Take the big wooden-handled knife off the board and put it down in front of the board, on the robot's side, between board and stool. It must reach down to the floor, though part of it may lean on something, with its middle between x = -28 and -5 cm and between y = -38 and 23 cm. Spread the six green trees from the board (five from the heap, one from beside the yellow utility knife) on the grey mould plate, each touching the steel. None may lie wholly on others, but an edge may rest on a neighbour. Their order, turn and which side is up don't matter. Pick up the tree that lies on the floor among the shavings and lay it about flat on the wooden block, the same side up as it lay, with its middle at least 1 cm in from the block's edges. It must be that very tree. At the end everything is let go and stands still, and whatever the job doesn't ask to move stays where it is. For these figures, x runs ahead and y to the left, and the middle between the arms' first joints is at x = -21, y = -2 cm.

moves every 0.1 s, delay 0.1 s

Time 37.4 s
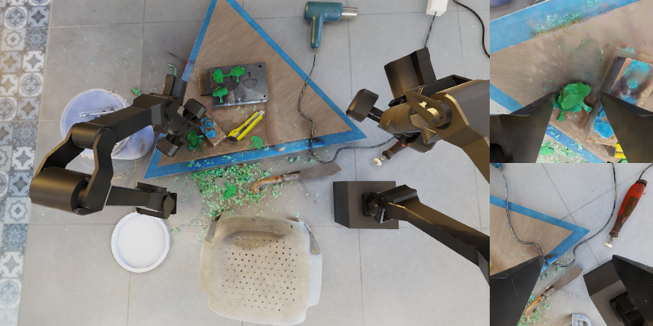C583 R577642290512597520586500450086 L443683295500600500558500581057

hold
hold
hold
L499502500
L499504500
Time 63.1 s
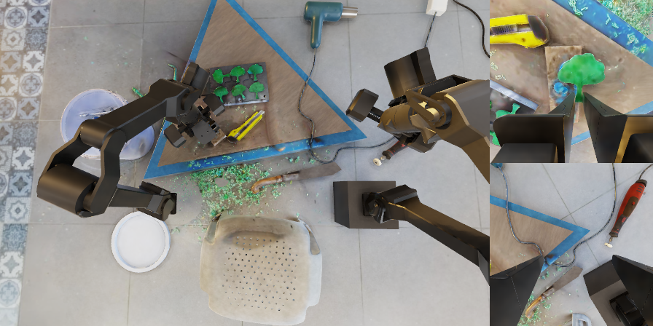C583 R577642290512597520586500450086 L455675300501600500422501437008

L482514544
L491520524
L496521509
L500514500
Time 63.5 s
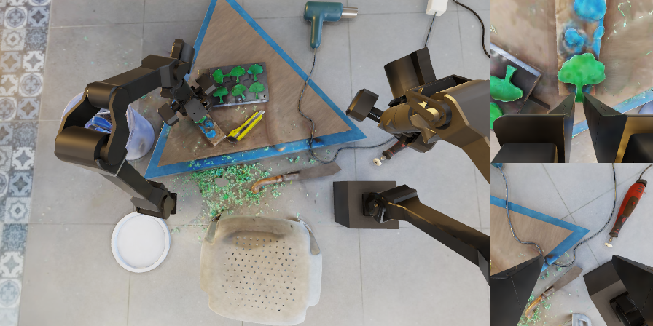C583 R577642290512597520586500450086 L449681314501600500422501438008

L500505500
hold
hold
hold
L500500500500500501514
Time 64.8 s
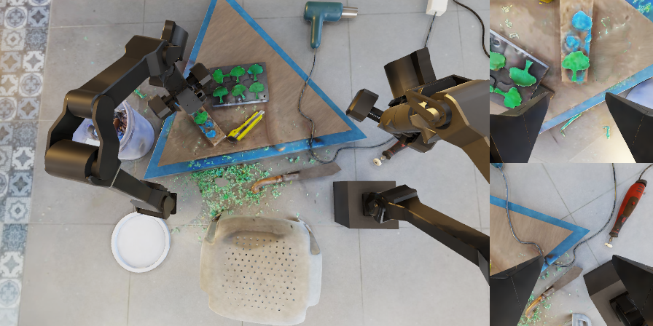C583 R577642290512597520586500450086 L448663315501600499422500437075

L486458502
L488469501
L491477501
L496489500
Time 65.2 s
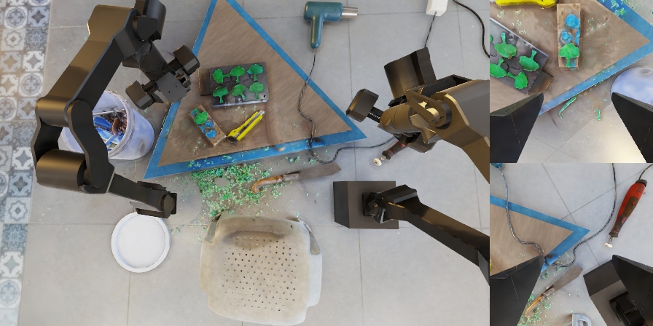C583 R577642290512597520586500450086 L443648316500600499422499437085

L499495500
L500499500
hold
hold
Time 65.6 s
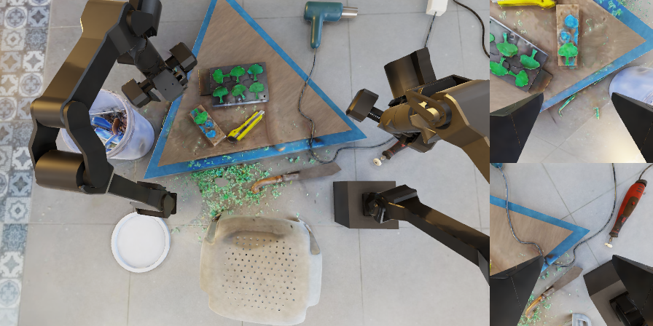C583 R577642290512597520586500450086 L442646316500600499422499437085

hold
hold
hold
hold
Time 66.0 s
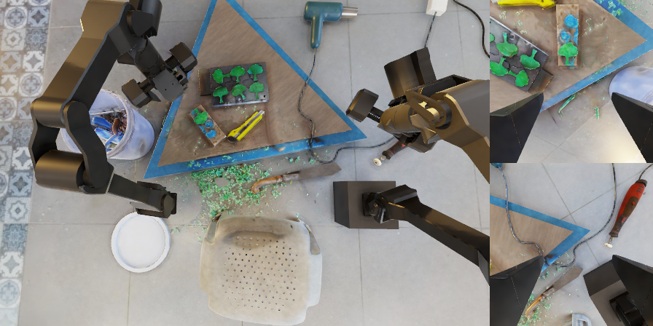C583 R577642290512597520586500450086 L443646316500600499422499437085

hold
hold
hold
hold
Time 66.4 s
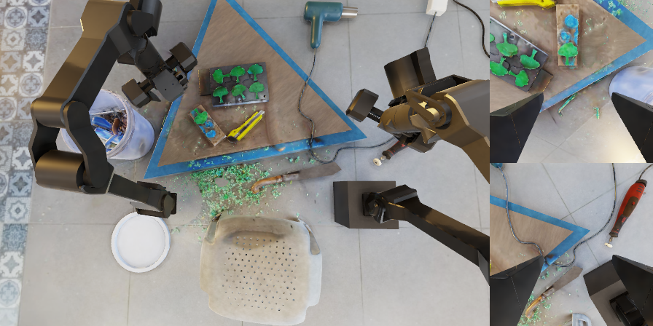C583 R577642290512597520586500450086 L443646316500600499422499437085

hold
hold
hold
hold
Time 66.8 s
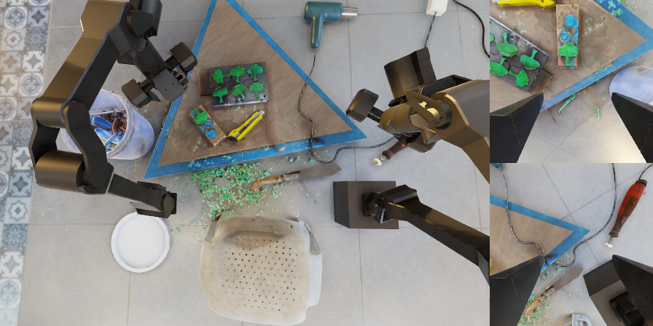C583 R577642290512597520586500450086 L443646316500600499422499437085

done
